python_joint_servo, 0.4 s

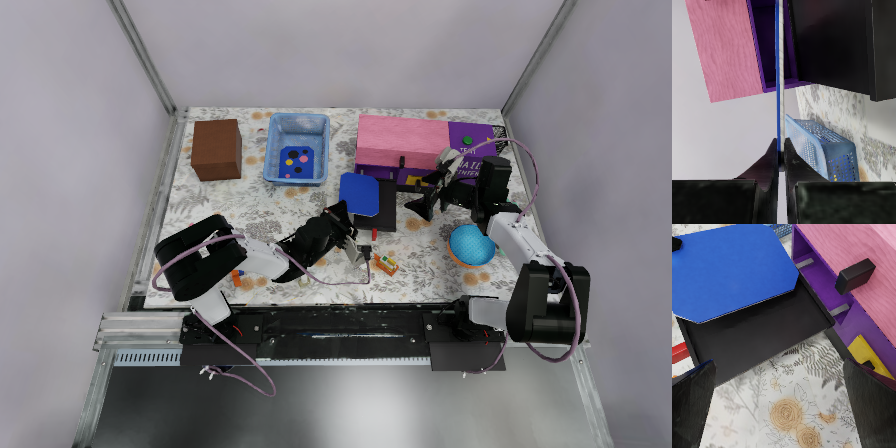R joints -3 71 38 0 -55 -28, 316 -192 165, 52 79 -31, 83 -55 0, 92. L joints -58 94 29 50 -15 87, 291 -4 130, 72 -65 -24, -18 16 -97, 4. Camera -193 41 940, 47 -2 -88, -1 -100 2
right.servo_j([-0.055, 1.245, 0.663, -0.002, -0.964, -0.481])
right.gripper.move(0.092)
left.servo_j([-1.007, 1.634, 0.506, 0.879, -0.267, 1.514])
left.gripper.move(0.004)

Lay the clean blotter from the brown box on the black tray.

left.servo_j([-1.009, 1.715, 0.497, 0.979, -0.267, 1.504])
left.gripper.move(0.000)
